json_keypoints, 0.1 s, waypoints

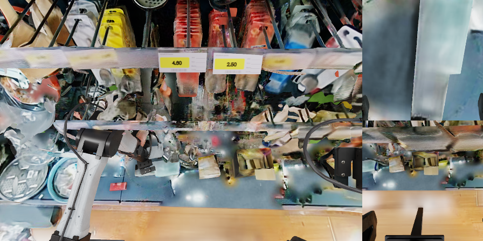R 185 -320 725, 48 0 -88, 1 -100 0, 98. L 375 167 137, 12 -23 -97, -96 -28 -6, 98. Camera 48 -5 1131, 48 3 -88, 2 -100 -2
{"right": {"points": [127.7, -320.9, 830.0, 184.3, -261.3, 724.4, 185.9, -379.5, 724.8]}, "left": {"points": [360.1, 194.9, 253.0, 318.1, 151.0, 133.8, 431.5, 183.7, 140.4]}}

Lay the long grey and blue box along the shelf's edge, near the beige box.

{"left": {"points": [357.2, 185.6, 229.4, 307.4, 142.8, 112.9, 422.7, 169.0, 114.0]}}
